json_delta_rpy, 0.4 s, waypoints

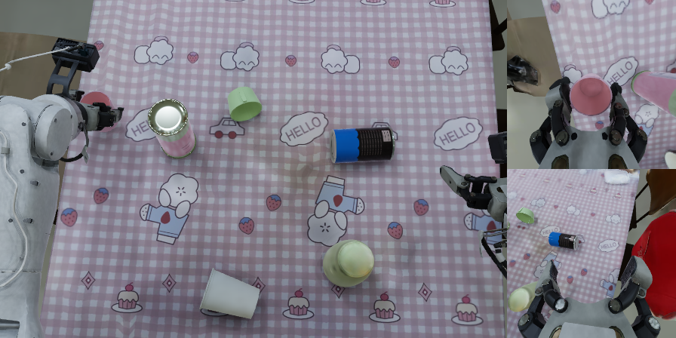R 461 -350 210, 80 19 -56, 25 -97 3, 120. L 577 291 74, 49 -8 -87, -17 -99 0, 66. Camera 225 -11 924, 28 1 -96, 4 -100 0

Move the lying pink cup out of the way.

{"left": {"position": {"x": 17.7, "y": 0.2, "z": -17.0}, "rotation": {"roll": 0.2, "pitch": 0.3, "yaw": -0.3}, "grip": 0.50}}
